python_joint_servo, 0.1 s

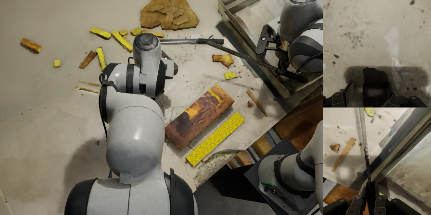R joints 42 -37 -75 -151 -55 112 -21, 280 -539 137, -25 -15 -96, 51 -86 0, 17. L joints -38 49 0 -85 2 134 47, 559 -137 15, 0 0 -100, -100 -5 0, 63. Camera 233 58 943, 24 -19 -95, -61 -79 0
right.servo_j([0.735, -0.642, -1.302, -2.628, -0.967, 1.957, -0.374])
right.gripper.move(0.017)
left.servo_j([-0.665, 0.850, -0.007, -1.484, 0.027, 2.332, 0.824])
left.gripper.move(0.063)

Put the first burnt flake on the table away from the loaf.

right.gripper.move(0.000)
left.servo_j([-0.664, 0.835, -0.007, -1.499, 0.023, 2.330, 0.825])
left.gripper.move(0.062)
